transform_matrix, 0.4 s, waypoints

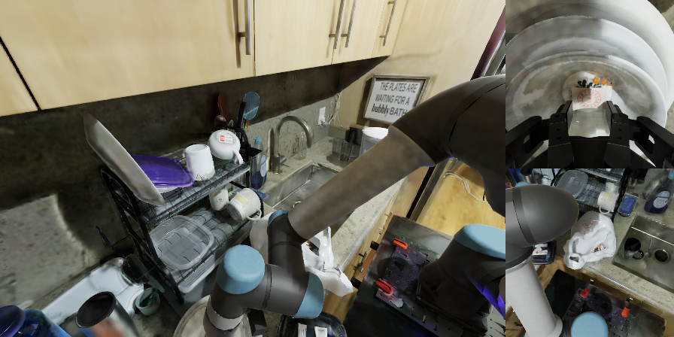R 417 531 204, 17 25 -95, -83 56 0, 40. Camera 207 602 800, 57 -64 -51, -75 -66 -3
matrix: -0.530 -0.830 0.174 0.417 -0.791 0.558 0.252 0.531 -0.306 -0.004 -0.952 0.204; gripper: 0.040

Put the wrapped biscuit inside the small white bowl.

matrix: -0.530 -0.830 0.173 0.418 -0.790 0.558 0.253 0.531 -0.307 -0.003 -0.952 0.221; gripper: 0.047
